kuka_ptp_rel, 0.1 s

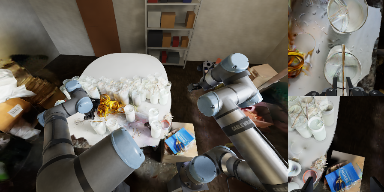R joints -71 -54 -112 -78 82 15, 376 -328 419, 45 1 -89, 2 -100 0, 88. L joints -55 -75 -121 -74 90 128, 375 376 212, 0 0 -100, -100 6 0, 17. Camera -109 21 925, 68 -3 -73, -7 -100 -2

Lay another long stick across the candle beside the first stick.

L: PTP_REL {A1 0.01, A2 0.01, A3 0.08, A4 -0.09, A5 0.00, A6 0.01}
L: GRIP(17.2)
